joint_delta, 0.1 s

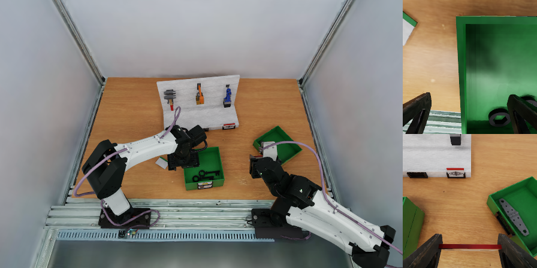R joints 53 30 31 -44 36 29, 195 -217 179, 82 11 -56, 13 -99 -2, 55. L joints -50 97 69 -61 1 -58, 190 70 86, -1 -3 -100, 13 -99 2, 76. Camera -156 5 951, 50 0 -86, 0 -100 1

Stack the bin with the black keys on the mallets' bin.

R500500500500500500460 L499505510485493499501
